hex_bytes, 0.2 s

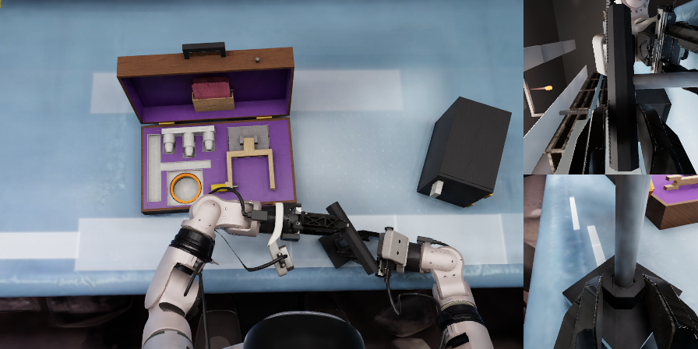R 154 916 119, -93 30 23, 24 -1 97, 28. L 129 829 139, 100 2 -7, -2 100 1, 22. Camera 940, 0 96 27, 100 0 0

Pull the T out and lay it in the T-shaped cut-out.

7ED7EA7FB8197EC811FFF80276C80F800800800FFF
